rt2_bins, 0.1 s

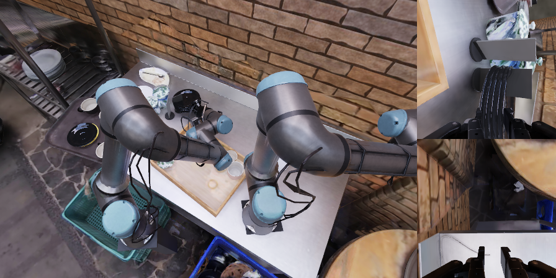R 124 -724 203, 0 0 -100, -79 61 0, 24. L 566 -9 82, 76 44 -48, 42 23 88, 32. Camera -188 -47 1000, 51 -3 -86, -9 -100 -2

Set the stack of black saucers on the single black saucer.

0 128 128 128 128 128 128 185 128 128 132 128 128 128 254
